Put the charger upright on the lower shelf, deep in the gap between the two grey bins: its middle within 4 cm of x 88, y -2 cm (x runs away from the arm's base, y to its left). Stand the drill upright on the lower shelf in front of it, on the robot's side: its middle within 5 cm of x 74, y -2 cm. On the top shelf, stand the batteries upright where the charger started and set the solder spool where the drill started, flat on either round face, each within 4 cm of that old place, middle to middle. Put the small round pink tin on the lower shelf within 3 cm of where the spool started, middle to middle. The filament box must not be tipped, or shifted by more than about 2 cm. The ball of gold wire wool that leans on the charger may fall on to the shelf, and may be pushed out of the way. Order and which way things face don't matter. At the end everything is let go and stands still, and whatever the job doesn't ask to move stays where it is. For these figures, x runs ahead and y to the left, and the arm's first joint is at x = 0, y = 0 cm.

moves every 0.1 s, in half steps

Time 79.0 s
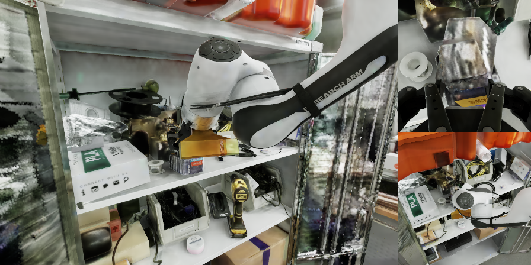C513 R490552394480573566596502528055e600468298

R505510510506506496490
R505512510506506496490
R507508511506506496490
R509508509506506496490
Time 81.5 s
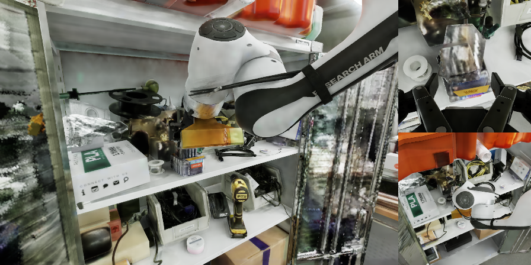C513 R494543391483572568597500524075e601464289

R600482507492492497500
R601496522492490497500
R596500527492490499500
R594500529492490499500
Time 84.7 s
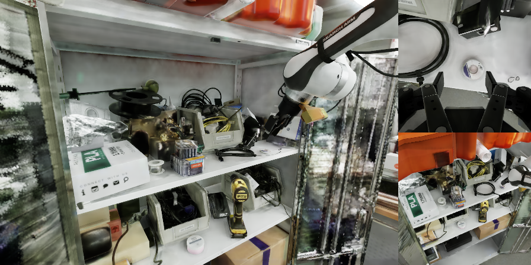C513 R568548435469585542578498562061e615465297

R508504525500490506500
R508504525500490506500
R510504525500492506500
R506502521500494506500
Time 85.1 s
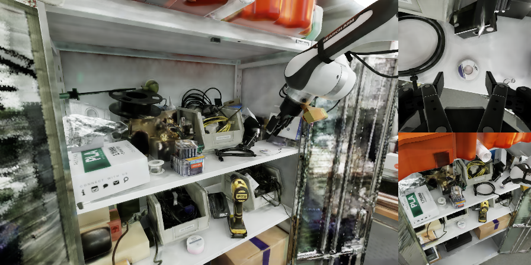C513 R570549437468586540576498565061e615466299

R501502516500494506500
R497500512500496506500
R495498510502496506500
R495498510502496506500
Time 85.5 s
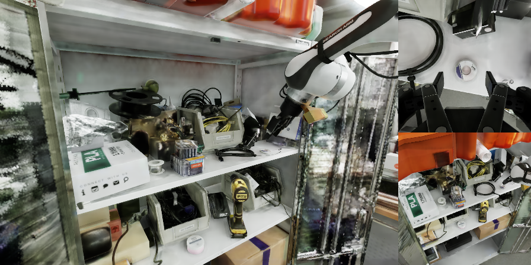C513 R571549438467586540575499566061e616466300

R495498510
R497500508
R498500506
hold
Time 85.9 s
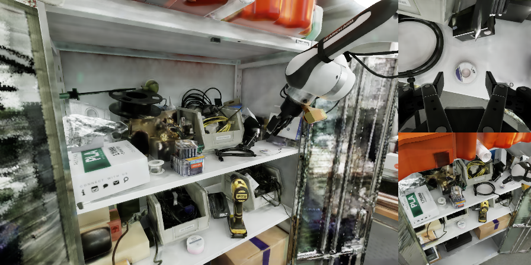C513 R570549439465585539575500567061e616467301

hold
hold
hold
hold
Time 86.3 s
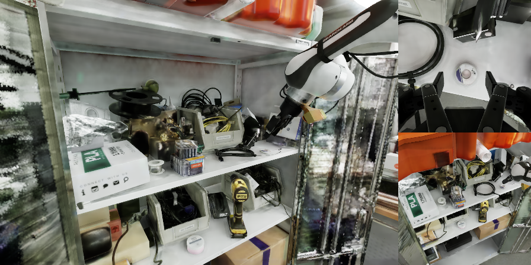C513 R570549439464585539574500567061e617467301

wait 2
R498522502498502498500
R496544506
R491564511496502496500
R487578515496502494500
R486576521500502494500
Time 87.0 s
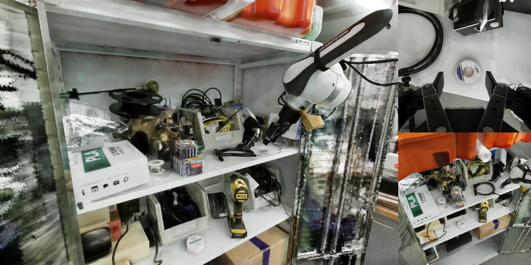C513 R569557439464586536574502568061e617469305

R484568523500504494500
R488552523502504496500
R490538521502506496500
R495520520504506496500
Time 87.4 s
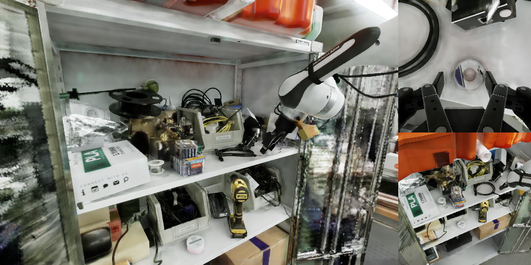C513 R568566440465587535573503568061e617472309

R497510516504506496500
R497502514504504496500
R497502512504504496500
R497502510504504496500
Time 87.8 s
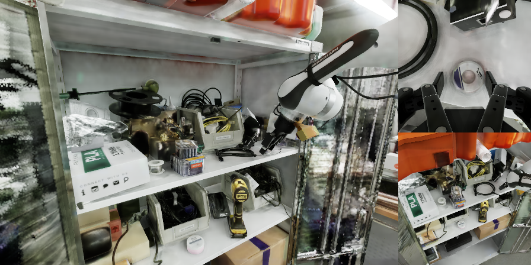C513 R568566441465587535573502568061e617472310

R497504510504504496500
R499504508502504496500
R500504506
R502502504500502498460
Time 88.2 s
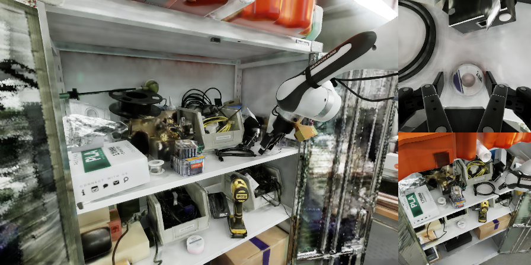C513 R567566442467587537575500567059e617473310

R504500502500502500460
R502502500500500500460
R500504496498500500460
R500506496498500500460
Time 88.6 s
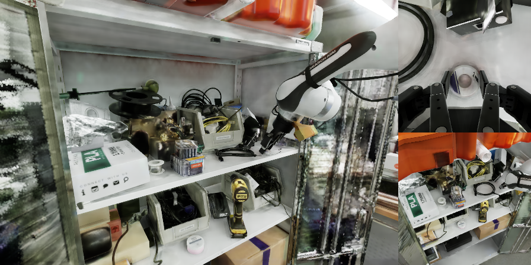C513 R567566442467587538575500566044e616473310

R500506496498500500460
R500506496498500500460
R500506496
R500506496
R500506496
R500504496
R501490492
R501474488
R501458484
R504442478
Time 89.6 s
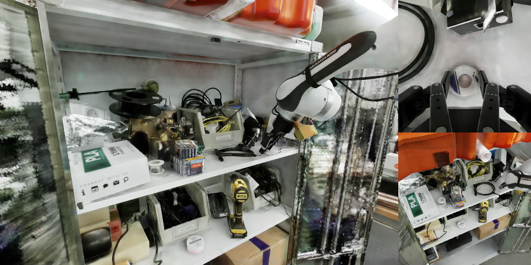C513 R567566442467587537575500566044e616473310

R503442480
R503446484
R505456488
R505466488
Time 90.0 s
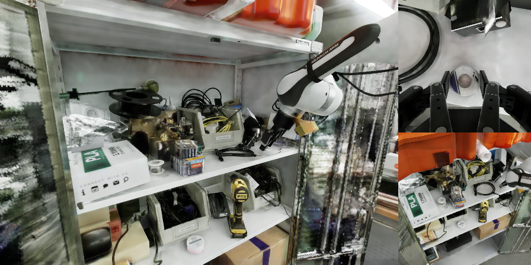C513 R567562441467587537575500566044e616471308

R505470490
R505472490
R505474490
R503480492
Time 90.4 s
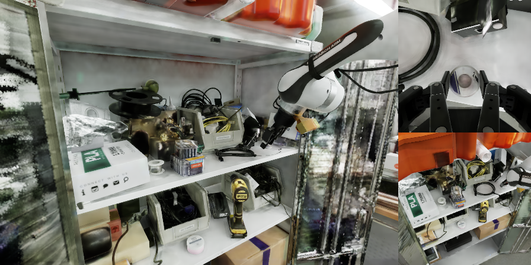C513 R568559441468587537575500566044e616470307

R501490492
R498498494
R496504496
R498506498
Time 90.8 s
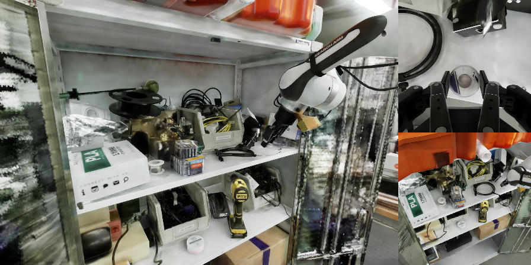C513 R568558440468587536575500566044e616470306

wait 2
R500498504
R500498504
R498498504
R498498504
R500498504
R500498504
R500498504
R500498504
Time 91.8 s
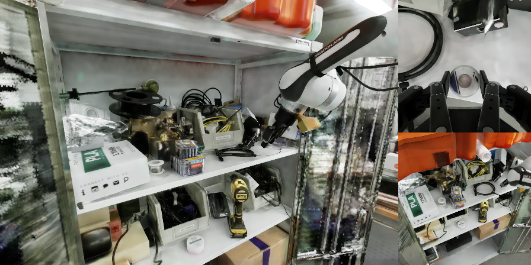C513 R568559439467587536575501566044e616470306

hold
hold
hold
R491480487
R484460475
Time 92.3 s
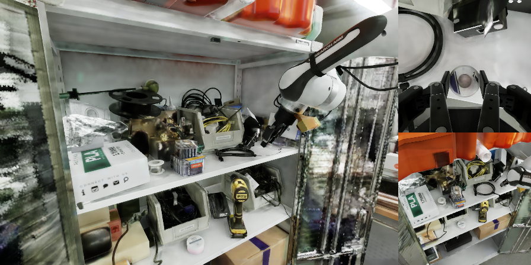C513 R567558440467587537575500566044e616470306

R470434448502500500490
R462416421
R461426401496504498490
R462442391492504495490
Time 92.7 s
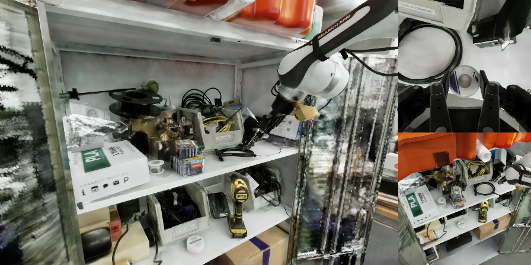C513 R560546432466585539574499567044e614465297

R466460391490506495490
R480482418490506495490
R480496420490506495490
R474506418488504495490
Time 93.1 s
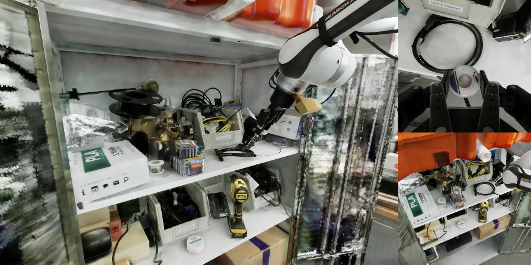C513 R555541421468587538574499567044e612461286

R465508407488504493490
R473506426490504495490
R472510424490504493490
R472516422490504493490
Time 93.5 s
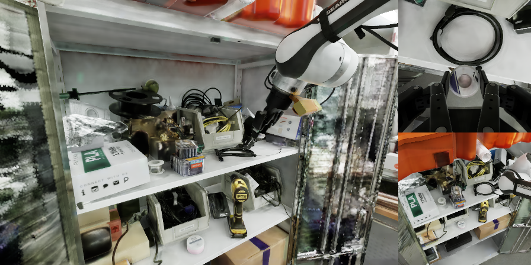C513 R549543411469588535574499567044e610460280

R464524413490502493490
R475518432492504493490
R475526434492504493490
R473536438494504494490
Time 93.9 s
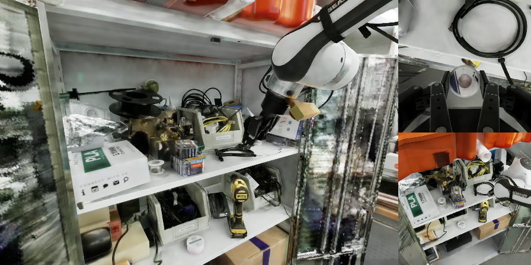C513 R543546401470590532573500568044e609459276

R465548435494502494490
R473538454
R473544462
R472552468502502496490
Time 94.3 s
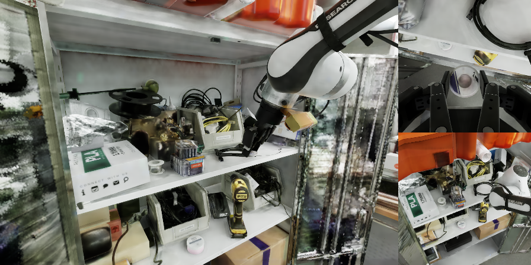C513 R538553394471591529573501569044e608459275

R466566465
R472552474
R468560478500500500490
R463566483
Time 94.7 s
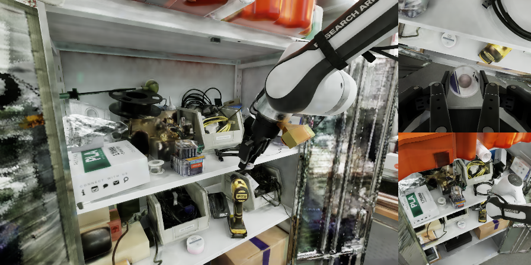C513 R534562388472591529572500569044e607459276

R457578483502498500490
R463564489
R461568487
R459570487500500502490
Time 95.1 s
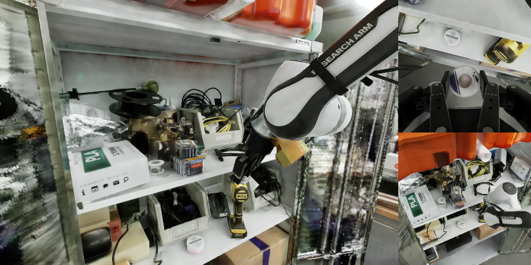C513 R530571386472591530571499571044e607461282

R453580482500498502490
R459564485
R457568485
R457570487500500504490
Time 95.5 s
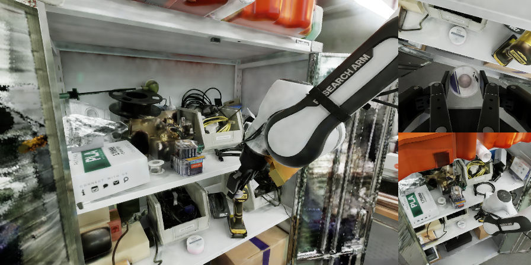C513 R525581383471591529570499572044e606463289

R453582484
R463566487
R461572485500500504490
R459574487
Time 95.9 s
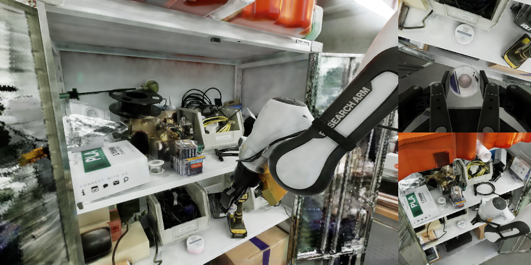C513 R521590380470591529569499572044e604466296

R453584484502498502490
R461566489
R457570491
R454574497500498502490
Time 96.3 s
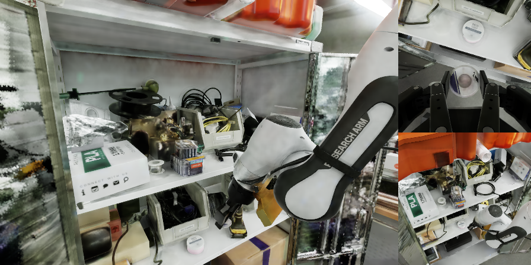C513 R516601376469590529568500574044e598470302

R448584494
R458570497e430542527
R454576501502498500490e422548524
R448580502502496500490
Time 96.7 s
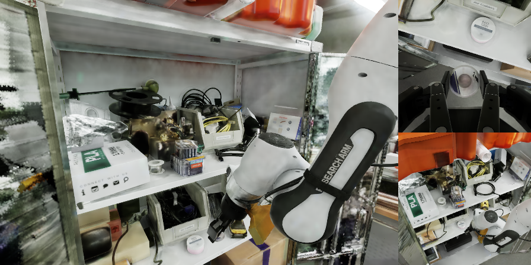C513 R510610374467590529567500575044e590475305

R442588504
R453572507
R449574512502496500490
R444576520504496502490
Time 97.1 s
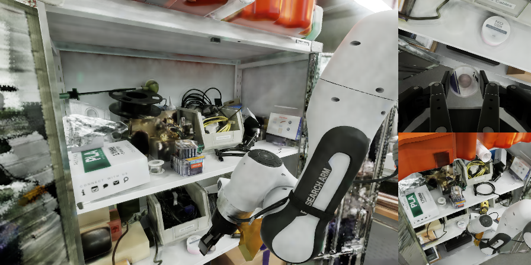C513 R504619373466590528565501576044e581482308

R436584523504496502490
R448570518
R440568528504496500490
R433564539504496502490
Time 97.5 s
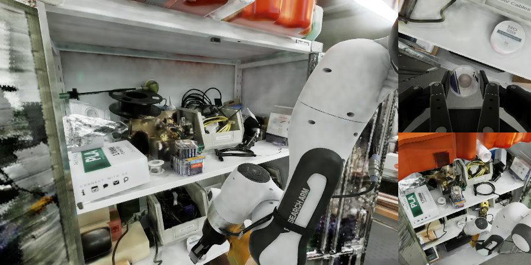C513 R497627375464589528563501578044e575490312

R422564548504494502490
R439554540
R435558541504494502490
R438558546504494500490
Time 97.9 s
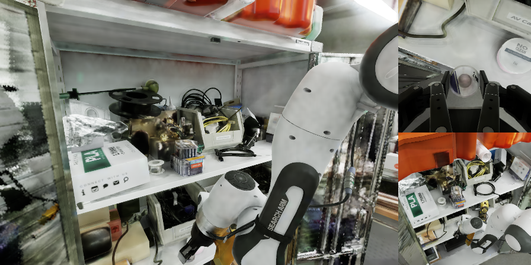C513 R488632380461587529561501579044e571498316

R436556547504492500490
R443558544502492498490
R453558539502494496490
R464552531500494496490
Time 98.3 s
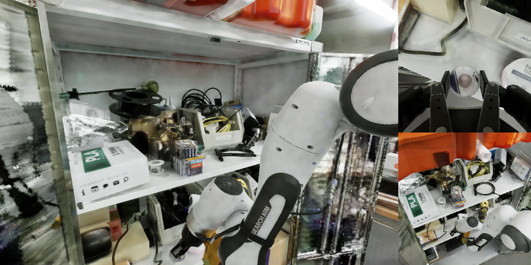C513 R481637385459586529560501580044e569507320

R472550524500496496490
R479546518500496496490e487550513
R485544515500496494490
R487538509500496494490
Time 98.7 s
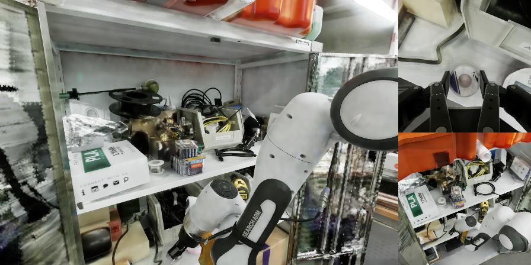C513 R478640388458586529559501581044e568512322

R488538503500496494490
R490538503498498494490
R490540503498498494490
R490540503498498494490
